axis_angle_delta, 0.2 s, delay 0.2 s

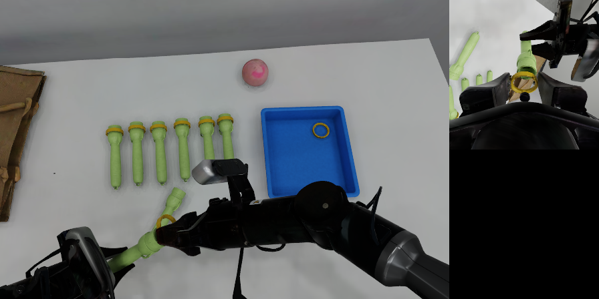R 253 81 240, 7 85 -53, -28 53 80, 39. L 224 176 174, 35 -55 -76, 91 39 13, 22. Camera 166 18 747, 38 -4 -92, -8 -100 0

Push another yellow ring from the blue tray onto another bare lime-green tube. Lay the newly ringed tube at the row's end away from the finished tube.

right position: -0.8 0.5 -0.2; rotation: -0.87 0.22 0.45 1.0; gripper: 0.0
left gripper: 0.0
